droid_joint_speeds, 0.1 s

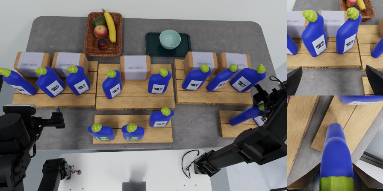R joints -45 98 100 -91 -1 21, 213 -513 204, 0 -1 -100, -92 -40 0, 35. L joints 4 38 66 -65 5 3, 197 300 293, 78 -1 -62, -1 -100 -1, 87. Camera -7 8 932, 37 -7 -93, -4 -100 6

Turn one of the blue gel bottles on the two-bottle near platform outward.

[0.00, 0.00, 0.01, -0.01, 0.00, -0.01, 1.00, 0.00, 0.00, 0.00, 0.00, 0.00, 0.00, 0.00]
